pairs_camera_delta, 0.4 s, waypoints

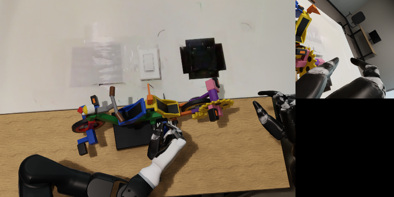R 252 0 847, -76 -54 37, 28 -78 -56, 19, tips 15 90 168, 14 127 188, 6 91 124, -8 97 116, -31 110 118. L 45 67 989, -18 -84 50, 97 -23 -4, 0, tips -10 105 160, -12 135 166, -3 110 116, 11 112 111, 35 114 109. Camera 1118, 0 -35 -94

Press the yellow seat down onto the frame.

R: position x=+0 y=+0 z=+0 grip=+4 thumb thumb_x=+0 thumb_y=+0 thumb_z=+0 index index_x=+0 index_y=-1 index_z=+0 | L: position x=+11 y=-11 z=-18 rotation rx=-4.2 ry=+13.4 rz=-11.3 thumb thumb_x=+0 thumb_y=+0 thumb_z=+0 index index_x=+0 index_y=+0 index_z=+0
